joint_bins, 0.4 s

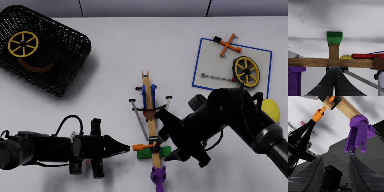R joints 35 96 -71 34 67 59, 231 -29 180, -15 48 -87, -68 -68 -26, 29. L joints -10 104 -34 -88 55 -28, 260 68 70, 9 -86 -51, 99 11 -1, 0. Camera 28 14 931, 40 0 -92, 1 -100 0

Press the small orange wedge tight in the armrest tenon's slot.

109 137 144 165 116 132 71 128 128 128 128 128 129 0
